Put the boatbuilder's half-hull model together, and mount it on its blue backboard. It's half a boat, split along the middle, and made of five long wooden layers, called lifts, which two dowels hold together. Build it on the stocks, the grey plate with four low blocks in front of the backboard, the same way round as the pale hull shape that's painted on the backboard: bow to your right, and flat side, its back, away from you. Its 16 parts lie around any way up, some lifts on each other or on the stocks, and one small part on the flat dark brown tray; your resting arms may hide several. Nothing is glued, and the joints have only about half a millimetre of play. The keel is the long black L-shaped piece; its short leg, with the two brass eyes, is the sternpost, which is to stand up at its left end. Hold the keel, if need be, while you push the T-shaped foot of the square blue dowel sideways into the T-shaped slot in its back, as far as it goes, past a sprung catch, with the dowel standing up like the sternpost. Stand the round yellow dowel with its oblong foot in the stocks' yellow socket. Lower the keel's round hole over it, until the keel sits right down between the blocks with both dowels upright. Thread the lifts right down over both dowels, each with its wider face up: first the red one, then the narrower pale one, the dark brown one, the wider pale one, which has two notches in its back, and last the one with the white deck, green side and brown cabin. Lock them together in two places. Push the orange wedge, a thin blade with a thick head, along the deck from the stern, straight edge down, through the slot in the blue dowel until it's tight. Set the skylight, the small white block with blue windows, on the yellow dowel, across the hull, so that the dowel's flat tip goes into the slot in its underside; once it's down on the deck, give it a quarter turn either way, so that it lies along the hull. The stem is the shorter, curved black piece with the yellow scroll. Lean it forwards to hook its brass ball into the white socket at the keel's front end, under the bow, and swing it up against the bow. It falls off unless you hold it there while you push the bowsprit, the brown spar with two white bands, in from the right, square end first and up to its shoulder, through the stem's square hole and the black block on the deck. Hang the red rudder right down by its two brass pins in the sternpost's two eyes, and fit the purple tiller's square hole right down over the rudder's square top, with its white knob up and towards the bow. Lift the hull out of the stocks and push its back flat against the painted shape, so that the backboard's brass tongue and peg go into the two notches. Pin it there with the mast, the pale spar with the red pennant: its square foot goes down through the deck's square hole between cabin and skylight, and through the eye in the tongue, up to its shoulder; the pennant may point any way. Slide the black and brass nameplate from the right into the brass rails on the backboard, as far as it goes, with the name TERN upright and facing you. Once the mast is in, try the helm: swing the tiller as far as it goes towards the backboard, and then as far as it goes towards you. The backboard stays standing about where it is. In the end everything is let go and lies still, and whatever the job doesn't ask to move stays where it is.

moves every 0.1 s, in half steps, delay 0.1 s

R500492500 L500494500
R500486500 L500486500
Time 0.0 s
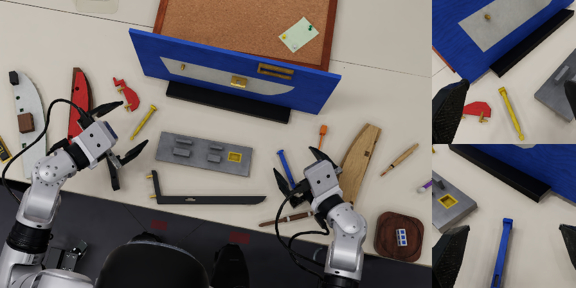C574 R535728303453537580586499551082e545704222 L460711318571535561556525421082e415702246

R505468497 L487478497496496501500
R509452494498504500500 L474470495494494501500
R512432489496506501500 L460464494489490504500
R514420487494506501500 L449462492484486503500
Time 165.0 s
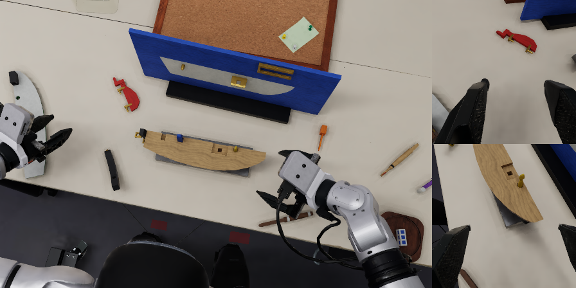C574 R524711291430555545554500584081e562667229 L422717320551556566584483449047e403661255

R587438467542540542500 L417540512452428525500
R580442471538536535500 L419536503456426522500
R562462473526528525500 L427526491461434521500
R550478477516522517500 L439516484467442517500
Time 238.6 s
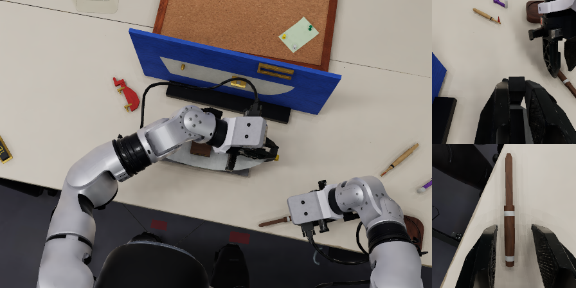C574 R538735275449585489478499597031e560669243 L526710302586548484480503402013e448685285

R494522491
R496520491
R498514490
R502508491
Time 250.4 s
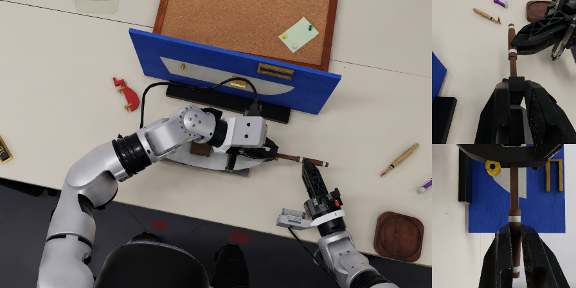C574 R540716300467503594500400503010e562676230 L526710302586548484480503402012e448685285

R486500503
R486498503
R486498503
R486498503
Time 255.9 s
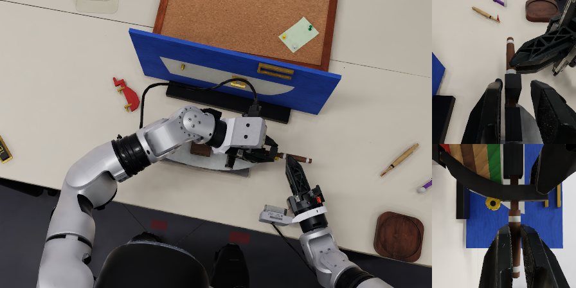C574 R533715302468501595499400500010e561679232 L526710302586549484480502402024e448685285

R484502503
R486500503
R484500503
R488500503
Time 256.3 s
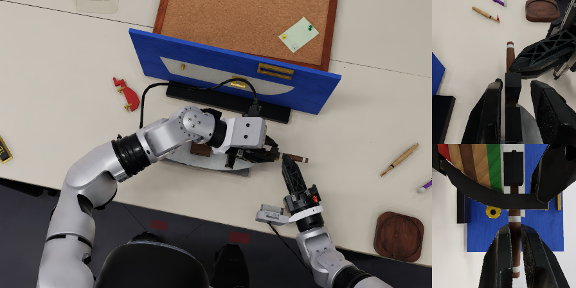C574 R531716302468501595500400501010e561680232 L526710302586549484480502402024e448685285

R490500502
R492500500
R492500500
R492500502
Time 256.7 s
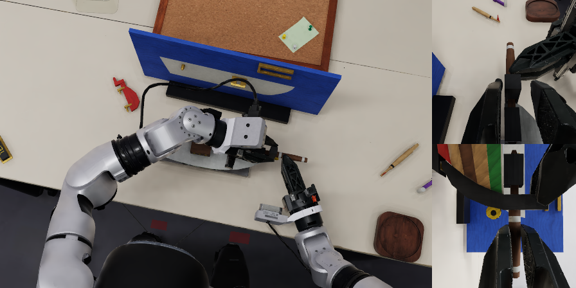C574 R531716302468501595499400500010e560680232 L526710302586549484480502402024e448685285

R492502500
R492502500
R494500499
R500500500500500500491
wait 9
R498500500
hold
hold
R498500500500500500514
R498500500500500500513
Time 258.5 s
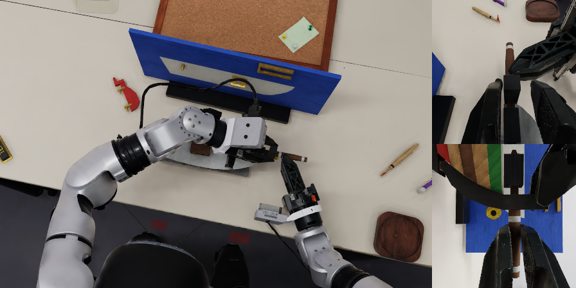C574 R531716303468501595499400500011e560680232 L526710302586549484480502402024e448685285

R500500500500500500510
R508498500
R508498500
R506500501
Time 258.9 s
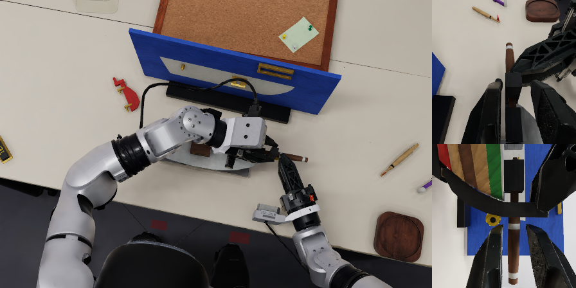C574 R530716303467501595500400501021e560680232 L526710302586549484480502402024e448685285

R504500501
hold
R505500493 L494496501
R507500486 L488494503
R508500478 L480488502
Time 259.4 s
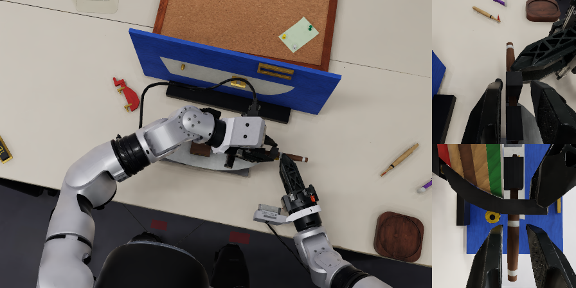C574 R531716302468501595499400500021e560680232 L525710302586549484480503402024e447685285

R505500474 L480486500
R503500475 L481488498
R502500481 L487492497
R501500484 L487494497
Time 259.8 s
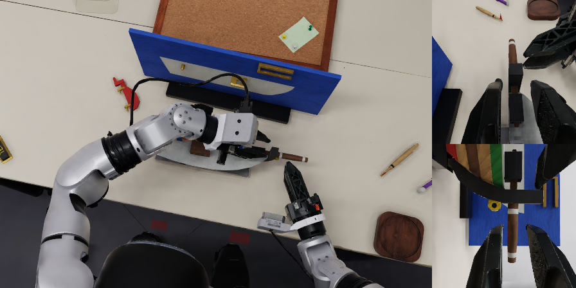C574 R532716298469501595499400501021e561678230 L522708304586549485481504402024e444684285

R501500484 L487494499
R500500482 L484494499
R500500482 L485494499
R499502486 L489496498
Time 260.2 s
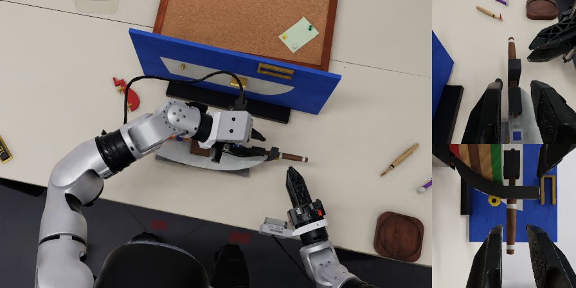C574 R533715296469501595499400500021e561677229 L520706304586549485480504402024e442683285

R498502490 L495498497
R497502495
R497502497
R497502497
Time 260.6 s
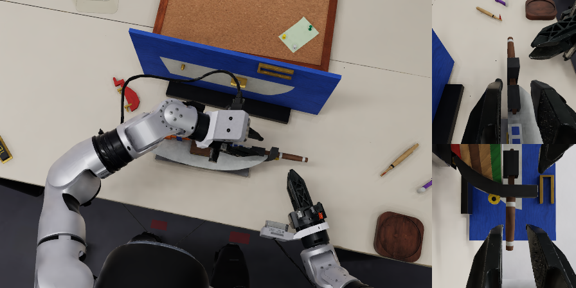C574 R534715295469500595499400500021e562677228 L519706304586549484480504402024e441683285

R497502497
R497502497
hold
hold
hold
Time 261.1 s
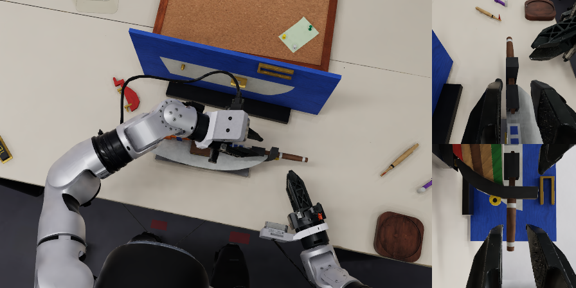C574 R533715294468501595499400500021e562677228 L519706304586549484480503402024e441683285

hold
R502498500492500510540 L489500517501490494517
R504496501486498519540 L478498533502480489517
R509494502474498532540 L469492554506468482510
R509490506470498539527 L466486562508462478500
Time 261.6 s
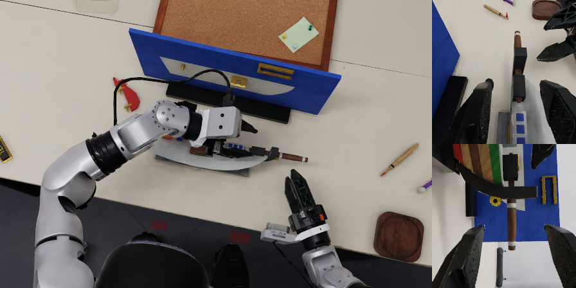C574 R533715294467504594505400506061e562674227 L515707307588546491488502401040e438685283

R513482503460498552514 L441484580509446474500
R516474501452498561500 L416482594508432472500
R520470498447498569500 L391478595506424472500
R518468496446496575500 L383474586504422472500
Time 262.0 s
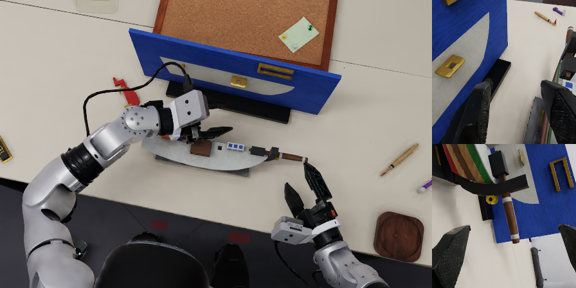C574 R536713293462518591532410531080e562667226 L503707321591535524524504403041e428690277

R516470497451494578500 L379482577501422477500
R520466498457496579500 L379486573500420480500
R525464491459498578500 L379500567497420484500
R530460485461500578500 L381510564496418489500e500534463
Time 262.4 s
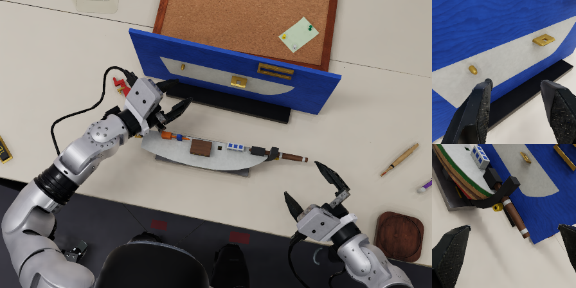C574 R537710290447527580561447558080e562663225 L481708334572526565567498426041e420694268

R534452476466504569500 L383524558492418493500e515536472
R536444470468508560500 L388536550489418496500
R529454473475508544500 L388548542484418501500
R518468480481506535500 L395562533476418503500
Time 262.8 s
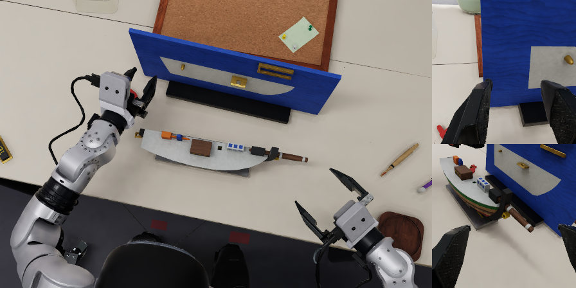C574 R540703285437522575574487566080e562660223 L461712344534528590594489468041e423700264

R512486491490506519500 L412572517466422505500
R510494498496504509500 L424570508462426506500
R509498502 L458568493450438505500
R509498502 L480564482442448504500
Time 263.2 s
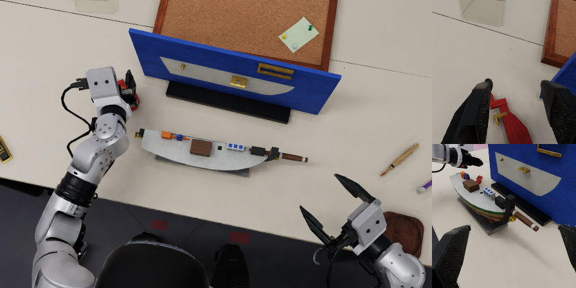C574 R541700282436520574576500566080e561657221 L447722348490545589598489516041e431703267

R509498502 L505550474446466503500
R509498504 L517538472454480504500
R507500503 L514524481473492506500
R507500503 L510512490487500505500
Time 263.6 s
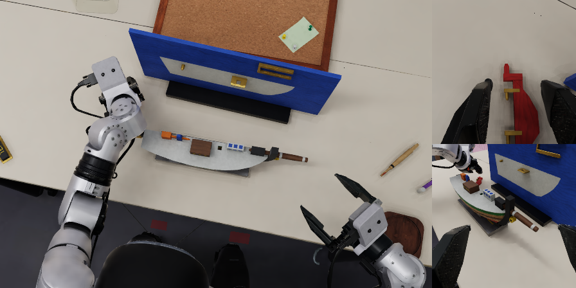C574 R542700283436519574576501565080e561657221 L446729345473568568592497539041e440700274

L505504497497502505500
L508498500
L508498500
L508496500
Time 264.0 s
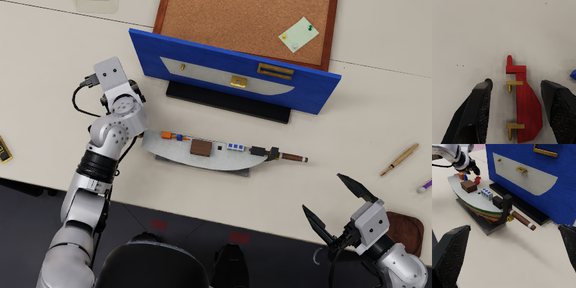C574 R542700283437519575576501564080e561657221 L446731344472571565591499540041e441699274

L506496501
L506496501
L504496501
hold
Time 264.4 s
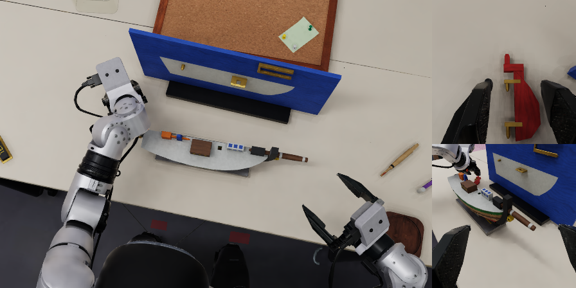C574 R542700283437519575576501565080e561657221 L447731344472571565592500539041e441699275

hold
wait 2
L494512511
L490520521
L485526524
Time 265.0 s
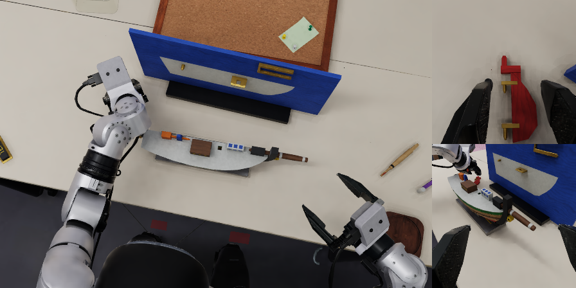C574 R542700283437519575576501565080e561657221 L448731345473570566592499539041e441699275

L482522512
L482518510
L484514512
L484516512
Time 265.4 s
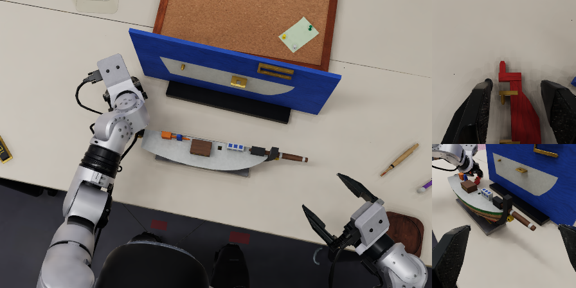C574 R542700283437519575576501565080e561657221 L447734348473571566592499538041e442697277

L484514512
L484512512
L486512511
L485512507
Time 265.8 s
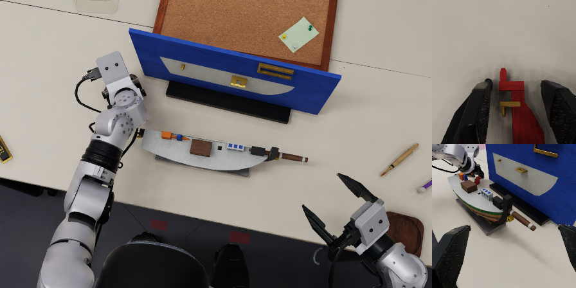C574 R542700283437519575576501565080e561657221 L446736350473571566592499539041e443695278

L489510504
L492506502
L496502501
hold
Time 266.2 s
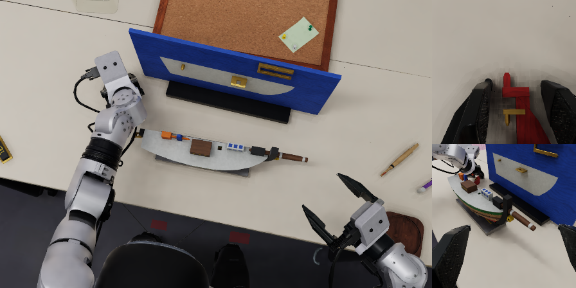C574 R542700283437519575576501565080e561657221 L444737351472570565592500539041e444694279

L496502499500500500460
L496502499500500500460
L498502500500500500473
L496502499500500500479
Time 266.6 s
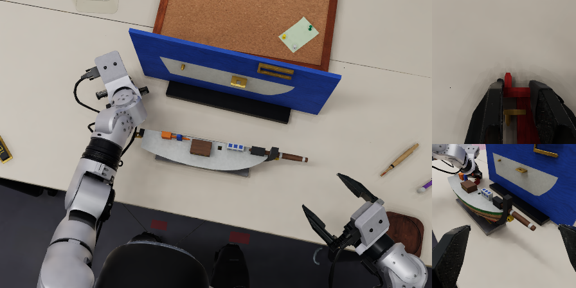C574 R542700283437519575576501565080e561657221 L445737351473570566592499539021e444694279

L496502499500498500479
L498502498500500500479
L496502499
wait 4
Le482482510
Le467462519
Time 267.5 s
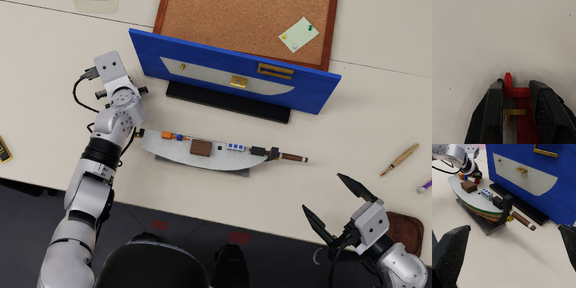C574 R542700283437519575576501565080e561657221 L444737351472570566592499539021e443694279

L511508496e471446529
L509508494
L490512490496494501490
L469500500500490500490
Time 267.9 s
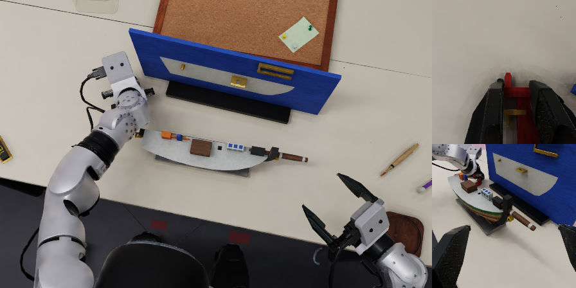C574 R542700283437519575576501565080e561657221 L448737351476570567594499535021e440688282

L467498501500488502490
L467498501500488502490
L465496501500488500490
L467496501500490500490
L467498501500490500490
R491500504509496494460 L467490501500490502490
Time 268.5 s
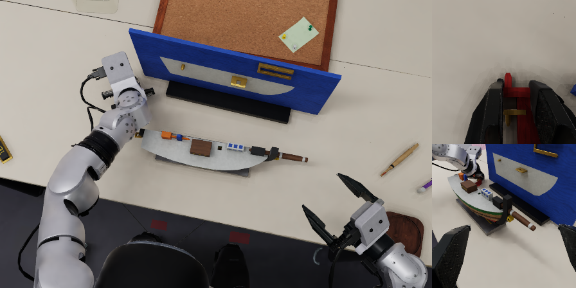C574 R542700283437519575576501565080e561657222 L448737351475570567594499535021e440688282

R483500508518492488460 L467484499500490502490
R473500510528486478474 L469470498502494500490
R470498511535482472493 L471456500503500497490
R454488506548476465500 L475436505509506494490
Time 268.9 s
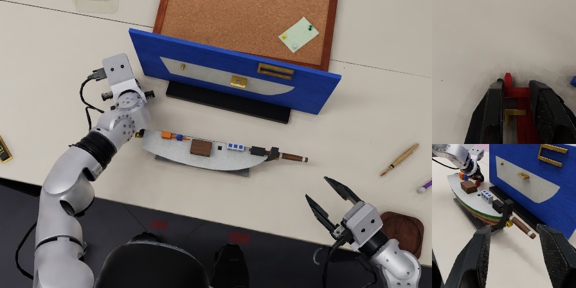C574 R540700285435516574573488567041e562660223 L448737349478571566595500532021e437688282

R445476501561472460500 L488422509512512491490e446486487
R439466493567470457500 L501428506517532484490e436488477
R439462484568468455500 L522430506522552477490
R446464479568468453500 L542432497524562470490
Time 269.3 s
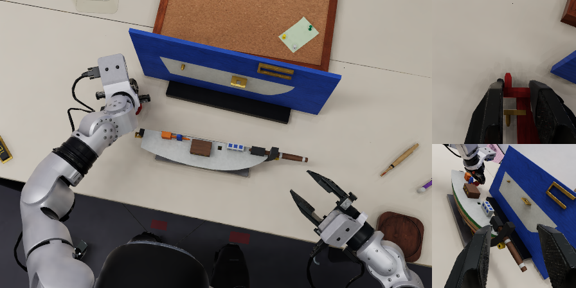C574 R532696286428507569557450565041e562663225 L450730348495570571599493514021e428688279

R452470477568468453500 L570442481519566463490
R457480479568468455500 L592446470517564455490
R462484486569468459500 L596442469518558449490
R461490488570464465500 L605430474522550442490
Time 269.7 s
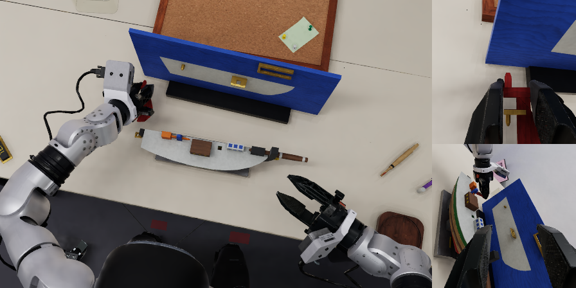C574 R524691284418501557529415544041e562663226 L465724342541560569591472471021e421687275

R463492491571462468500 L608416479527542437490
R468496493574462472500 L610398481533534434490
R471496496574462472500e497552525 L602388480537526433490
R474496495574462472500e495548526 L587378467535516435490
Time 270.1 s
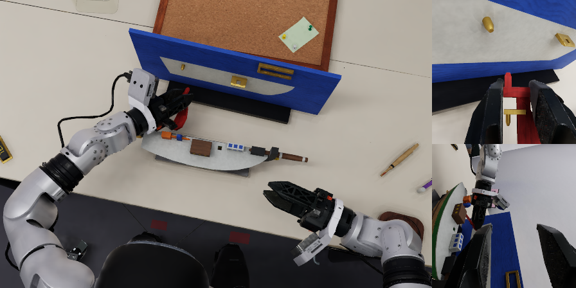C574 R517689283407495537509401508041e562669229 L488714334576530557563449442021e423691273

R481492496576464472500 L575372457531508436490
R488494492568466473500 L554378429511504438490
R492496491560468475500 L538390410493502440490
R494500489543476481500 L531414387472510447490e493530457
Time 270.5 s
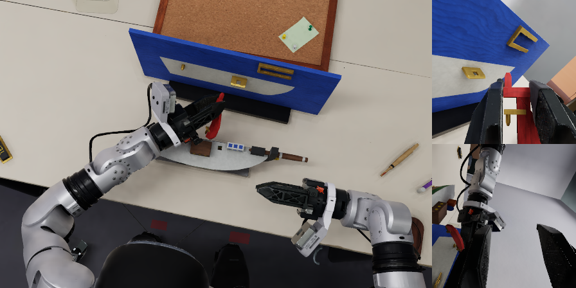C574 R514688282401497515498406467041e561675234 L502697323585494552539439430021e427699269

R496500491532482487500 L533432374457518452490e497530456
R497498495517490494500 L527452386458528458490
R497496497510494498500 L526464394465534460490
R498496498 L522482422471530469490
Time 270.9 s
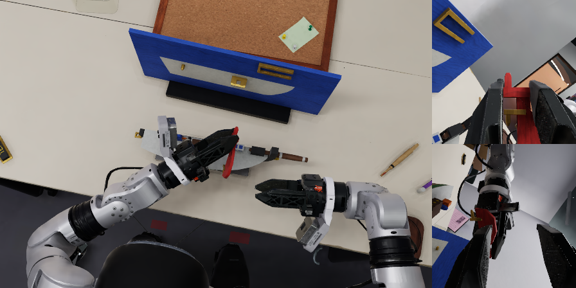C574 R514688281400503506495412452041e561675236 L507685303586478546512421439021e428705261

R498496498 L518492439477524476490
R498496498 L511500465481516488490
R498496498 L506506480485510495490
R498496498 L504508491485506499490
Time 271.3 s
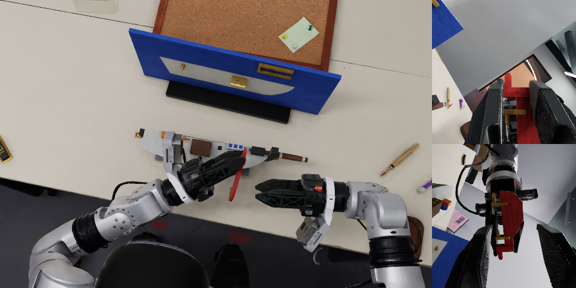C574 R514688281400503506495413452041e561675236 L510682294587470538496417444021e428707257

R498498498 L503510493487506499490
L503512495488506501490
L503512495488506501490
L502510498487502499490
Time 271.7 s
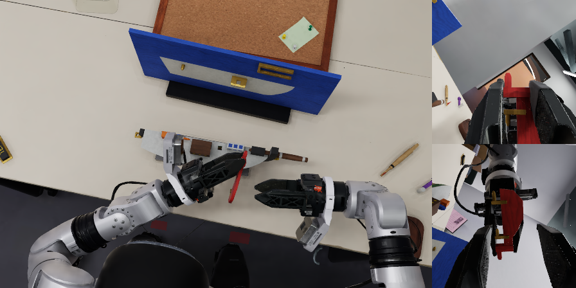C574 R513688281400503505495413451041e561675236 L510683294588471537495417445021e428707258

L502508500492502500490
L500504500
hold
hold
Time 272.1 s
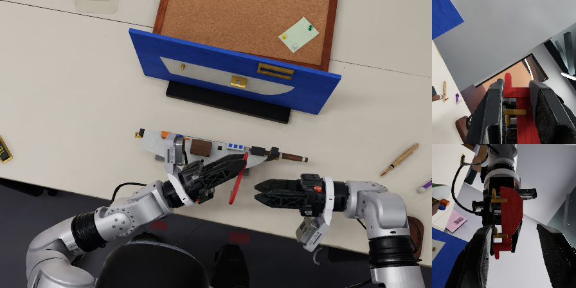C574 R513688281400503505495413451041e561675236 L510684294588472537494414449021e427706259

hold
hold
R485502499
R473502500502500500500
R467502501
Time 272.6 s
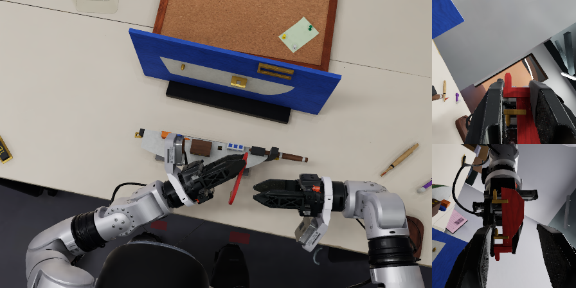C574 R512688281400504505494413450041e561675236 L510684293588472537494414449021e427706259

R478498501
R482498500
R484498501
R482498500500502502500
